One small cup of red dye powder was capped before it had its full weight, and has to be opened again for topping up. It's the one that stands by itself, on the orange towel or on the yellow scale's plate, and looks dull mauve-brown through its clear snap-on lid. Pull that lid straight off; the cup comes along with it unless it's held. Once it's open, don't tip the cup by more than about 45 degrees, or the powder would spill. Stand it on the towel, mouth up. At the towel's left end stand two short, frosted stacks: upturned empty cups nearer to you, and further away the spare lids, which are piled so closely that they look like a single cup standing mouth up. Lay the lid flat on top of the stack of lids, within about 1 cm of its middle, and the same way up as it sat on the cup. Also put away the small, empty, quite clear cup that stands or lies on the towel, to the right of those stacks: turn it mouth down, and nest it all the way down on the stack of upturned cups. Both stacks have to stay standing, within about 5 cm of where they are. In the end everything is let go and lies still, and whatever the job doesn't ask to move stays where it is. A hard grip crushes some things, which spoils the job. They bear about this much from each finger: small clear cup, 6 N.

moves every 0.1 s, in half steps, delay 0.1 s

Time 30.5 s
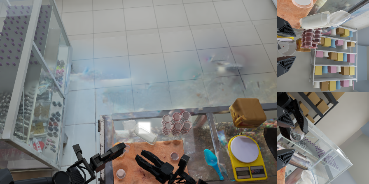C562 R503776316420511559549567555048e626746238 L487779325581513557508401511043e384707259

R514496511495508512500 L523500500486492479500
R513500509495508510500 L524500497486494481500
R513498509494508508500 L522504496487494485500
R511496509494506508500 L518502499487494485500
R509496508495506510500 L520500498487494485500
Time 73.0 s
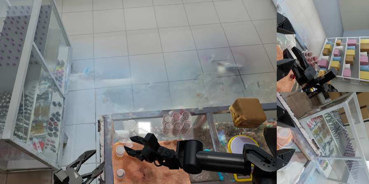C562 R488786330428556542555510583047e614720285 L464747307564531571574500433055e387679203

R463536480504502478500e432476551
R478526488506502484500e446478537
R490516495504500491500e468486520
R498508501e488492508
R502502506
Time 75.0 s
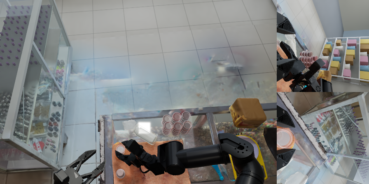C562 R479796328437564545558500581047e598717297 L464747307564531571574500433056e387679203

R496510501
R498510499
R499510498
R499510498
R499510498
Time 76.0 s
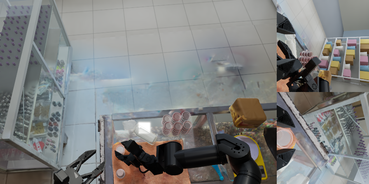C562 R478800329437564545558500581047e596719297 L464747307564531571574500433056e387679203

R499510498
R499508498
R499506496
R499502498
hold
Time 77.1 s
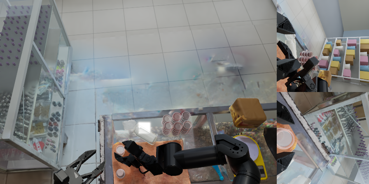C562 R478802329437564544558500582061e596720297 L464747307564531571574500433056e387679203

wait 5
R505466496
R510432493
R516410489
R523410485
R528412481
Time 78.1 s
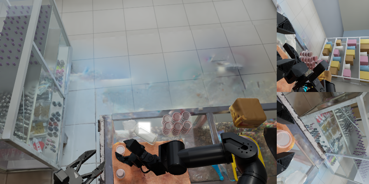C562 R481790327438565544558501581061e600713296 L464747307564531571574500433056e387679203

R528412483
R516446491
R504478499
hold
hold
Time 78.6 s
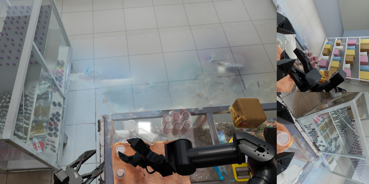C562 R485777324437564544558500582061e606705294 L464747307564531571574500433056e387679203

hold
hold
hold
hold
hold
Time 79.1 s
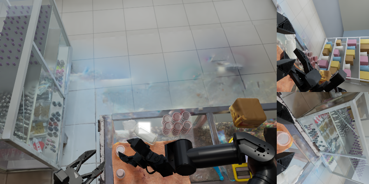C562 R485777324437564544558500582061e607705294 L464747307564531571574500433056e387679203

hold
hold
hold
hold
hold
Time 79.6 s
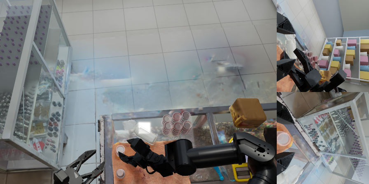C562 R485777324437564544558500582061e607705294 L464747307564531571574500433056e387679203

done
